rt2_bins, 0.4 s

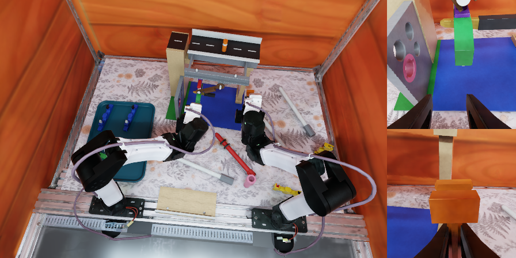R 411 -169 176, 98 -6 -19, -4 -100 8, 12. L 353 50 139, 91 -4 -40, -7 -100 -6, 34. Camera -135 19 940, 47 2 -88, 8 -100 2

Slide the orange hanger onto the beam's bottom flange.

0 130 128 131 129 125 128 255 128 128 128 128 128 128 158
